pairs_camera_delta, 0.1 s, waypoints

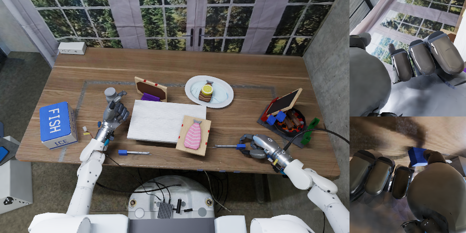R 306 140 1042, -64 29 71, -17 85 -50, 17, tips -53 -147 234, -52 -173 233, -25 -143 134, -4 -144 128, 9 -151 122. L -213 -81 927, 71 -47 -52, 30 -46 84, 36, tips -84 136 223, -82 179 223, -40 140 131, -21 144 128, -4 149 121. Camera 986, 1 -50 -86

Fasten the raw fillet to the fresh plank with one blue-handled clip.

R: position x=+0 y=+0 z=+0 rotation rx=+0.1 ry=+0.4 rz=-0.4 grip=-8 thumb thumb_x=+1 thumb_y=-1 thumb_z=-1 index index_x=+1 index_y=+1 index_z=-1 | L: position x=+0 y=+0 z=+0 rotation rx=-0.3 ry=-0.2 rz=+0.5 grip=+3 thumb thumb_x=+0 thumb_y=+1 thumb_z=+0 index index_x=+1 index_y=-1 index_z=+0 ring ring_x=+0 ring_y=+0 ring_z=+0 little little_x=+0 little_y=+0 little_z=+0
